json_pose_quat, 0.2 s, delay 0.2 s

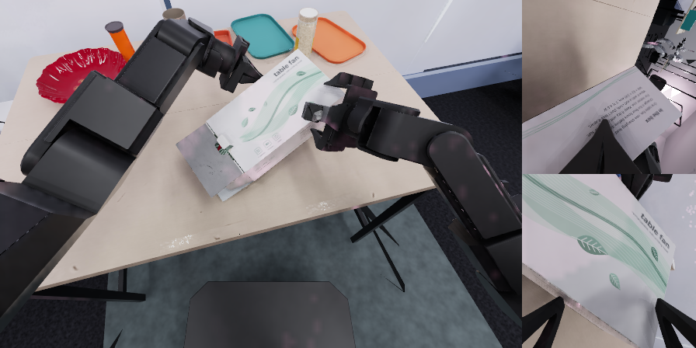R 566 -99 146, 78 40 -49, 59 -21 78, 89. L 673 19 132, 2 -84 -54, 34 -50 80, 0. Base. Camera 216 24 491, 50 1 -87, 0 -100 -1
{"right": {"position": [0.566, -0.099, 0.146], "rotation": [0.156, 0.611, 0.608, 0.482], "gripper": 0.089}, "left": {"position": [0.673, 0.019, 0.132], "rotation": [0.476, 0.862, 0.159, -0.074], "gripper": 0.000}, "base": [0.000, 0.000, 0.000]}

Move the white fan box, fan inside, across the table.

{"right": {"position": [0.550, -0.127, 0.117], "rotation": [0.150, 0.678, 0.538, 0.478], "gripper": 0.088}, "left": {"position": [0.672, -0.027, 0.111], "rotation": [0.443, 0.884, 0.094, -0.116]}, "base": [0.000, 0.000, 0.001]}
